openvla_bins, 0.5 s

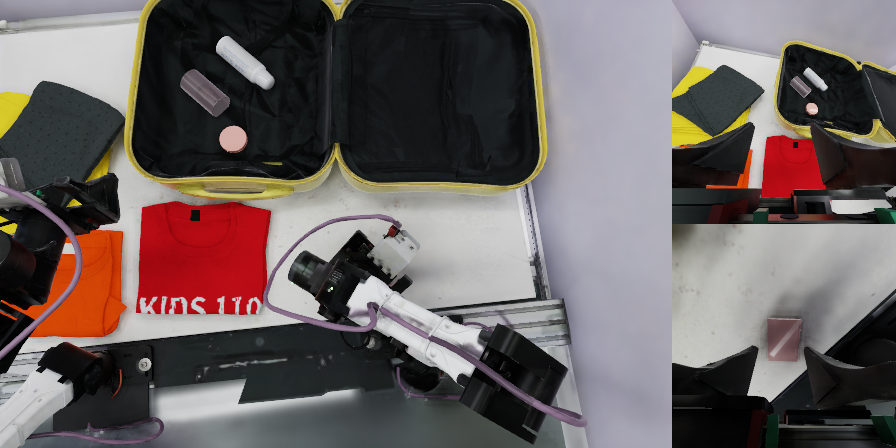R 56 104 849, 35 -18 92, 70 70 -13, 74. L -385 -64 657, -2 -89 46, 97 -13 -21, 91. Camera 885, 0 -20 -98

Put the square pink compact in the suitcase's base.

128 129 134 128 130 128 196 128 128 128 128 128 128 255
